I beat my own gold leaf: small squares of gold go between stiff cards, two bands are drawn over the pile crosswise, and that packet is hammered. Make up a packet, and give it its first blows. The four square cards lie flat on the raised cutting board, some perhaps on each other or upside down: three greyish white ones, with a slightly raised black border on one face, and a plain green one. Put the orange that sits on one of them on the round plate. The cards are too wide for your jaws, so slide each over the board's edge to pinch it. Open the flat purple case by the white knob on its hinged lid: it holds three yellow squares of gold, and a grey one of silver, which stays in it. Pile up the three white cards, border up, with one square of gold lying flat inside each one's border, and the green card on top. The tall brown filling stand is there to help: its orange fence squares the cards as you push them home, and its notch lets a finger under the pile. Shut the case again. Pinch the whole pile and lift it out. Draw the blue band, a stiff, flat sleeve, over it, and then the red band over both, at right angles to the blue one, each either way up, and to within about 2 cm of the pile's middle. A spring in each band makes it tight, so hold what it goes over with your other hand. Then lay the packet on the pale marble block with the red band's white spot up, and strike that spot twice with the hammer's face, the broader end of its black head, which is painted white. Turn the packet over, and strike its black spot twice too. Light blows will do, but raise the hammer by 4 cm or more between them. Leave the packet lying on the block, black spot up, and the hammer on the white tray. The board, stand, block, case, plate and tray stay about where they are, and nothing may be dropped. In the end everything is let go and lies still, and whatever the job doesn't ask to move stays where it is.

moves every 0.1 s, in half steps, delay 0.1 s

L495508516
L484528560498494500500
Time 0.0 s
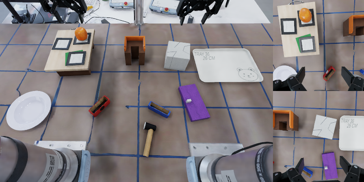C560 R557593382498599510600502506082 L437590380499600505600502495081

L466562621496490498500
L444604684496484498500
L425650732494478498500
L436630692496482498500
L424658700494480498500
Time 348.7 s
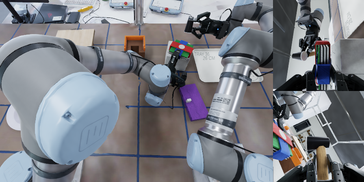C560 R570619421403476489516412544025 L556639388548501588500600500030

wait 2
L498502502
L500506502
L500510504
L502516506
L502520506
L502520508
L502518508
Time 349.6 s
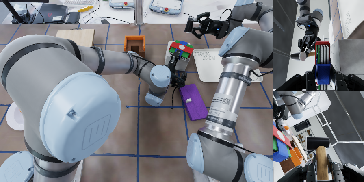C560 R570619421403476489516412544025 L557641389548500587500600500030

L502516506
L502514506
L502514506
L502512506
L500510504
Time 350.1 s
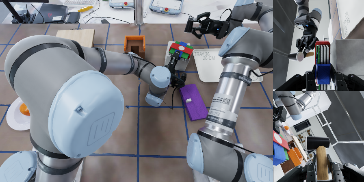C560 R570619421403476489516412544025 L557643389548500587500600500030

L500510504
L500510502
L500510502
L500510502
L500510502
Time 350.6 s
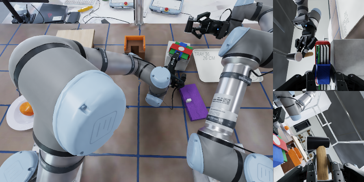C560 R570619421403476489516412544025 L557644390548500587500600500030

L500508502
L500508502
L500508502
L500508502
L498508502
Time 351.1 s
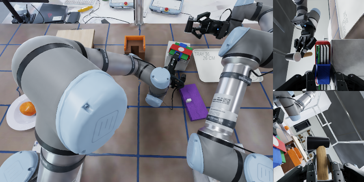C560 R570619421403476489516412544025 L557646390548500587500600500030

L498508502
L498508502
L498508502
L498506500
L498506500500500500516
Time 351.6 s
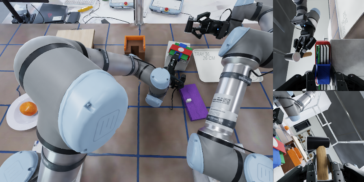C560 R570619421403476489516412544025 L557646390548500587500600500030

L498504500500500500516
L498504500500500500516
L500502500500500500516
L500502500498500500515
hold
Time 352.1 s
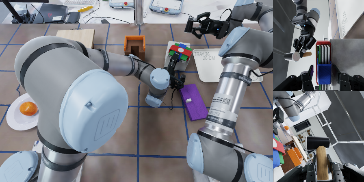C560 R570619421403476489516412544025 L557647390548500587500600500046

hold
hold
hold
hold
hold
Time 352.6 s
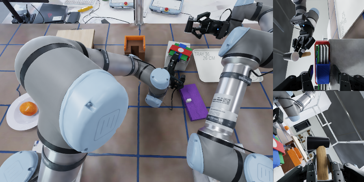C560 R570619421403476489516412544025 L557647390548501587500600499046

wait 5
R498500498
R496502496
R492504490
R489506484
R485508477
R483510475
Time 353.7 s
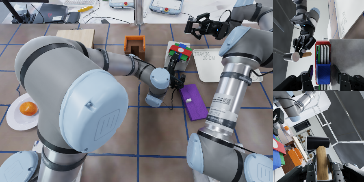C560 R569620419404476489517412544025 L557647390548501587500600499046

R481510473
R481512471
R481512471
R481512471
R485508477
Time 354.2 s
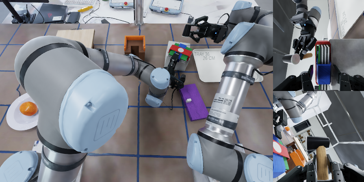C560 R566621415404476489517412544025 L557647390548501587500600499046

R487506482
R489512480514500494490
R489520478526500489490
R489520478530500489490
R489526476538500485490
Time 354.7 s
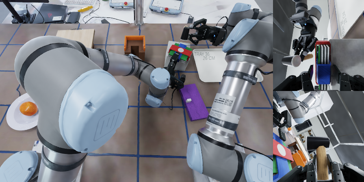C560 R564623412403478488515410540025 L557647390548501587500600499046

R489530476545500483490
R491528478540500485490
R491532478545500483490
R493534478549500484490
R493530482542500485490
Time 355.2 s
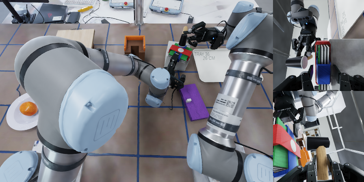C560 R563628408402489484508402521025 L557647390548501587500600499046

R495534484547500483490
R495538484547500481490
R496534488543500483490
R496524490530500489490
R498518496520500493490
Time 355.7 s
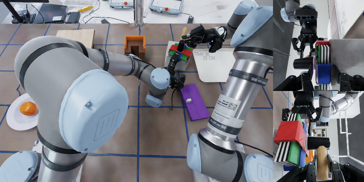C560 R562633406401501483499400498025 L557647390548501587500600499046

R500500500500500500490
hold
R500498502
R500496502
hold
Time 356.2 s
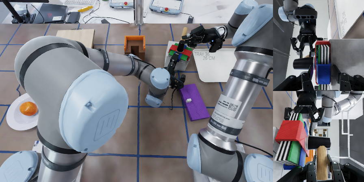C560 R562632405401502483498400495025 L557647390548501587500600499046

hold
hold
hold
R502498504492500504490
R502496508484500505490
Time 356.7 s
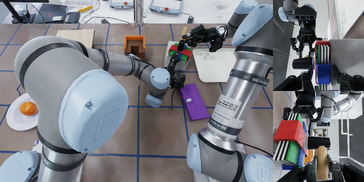C560 R562632406401502483499400496025 L557647390548501587500600499046

R504484512472500511490
R505474516462500515490
R506474514464500513490
R507470518460500515490
R507466520455500517490
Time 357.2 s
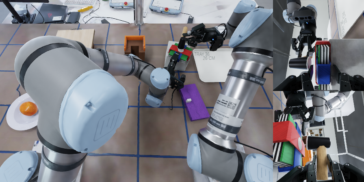C560 R562629407402494483504401510025 L557647390548501587500600499046

R507472518462500515490
R509470522457500517490
R509470526455500517490
R509472524460500515490
R507478520466500511490
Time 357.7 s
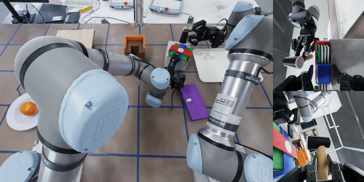C560 R564625410403483486512406532025 L557647390548501587500600499046

R505482518474500509490
R500498504496500502490
R496510490516500495490
R495516484524500491490
R493524478536500487490
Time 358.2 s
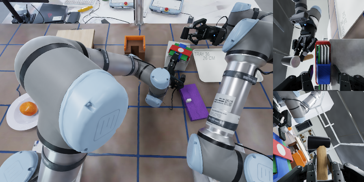C560 R564623412403479487515410540025 L557647390548501587500600499046

R491526474545500483490
R493526476540500485490
R493530476545500483490
R493534478549500484490
R495530480542500485490
